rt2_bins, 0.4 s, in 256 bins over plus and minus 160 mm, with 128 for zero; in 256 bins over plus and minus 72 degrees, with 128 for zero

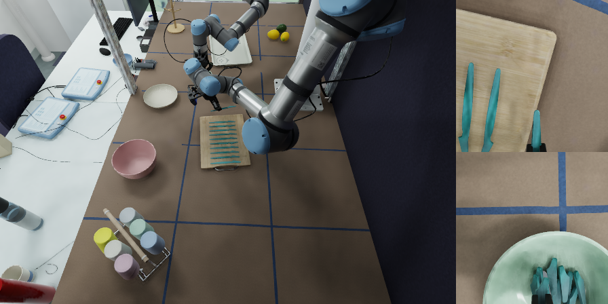R 567 -106 50, 0 -1 -100, 100 -1 0, 10. L 453 190 67, -34 -12 -93, 33 -94 0, 9. Camera 375 1115 994, 2 -57 -82, -100 -3 0

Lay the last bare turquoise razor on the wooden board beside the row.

0 128 128 128 128 128 128 255 128 129 128 128 128 125 255
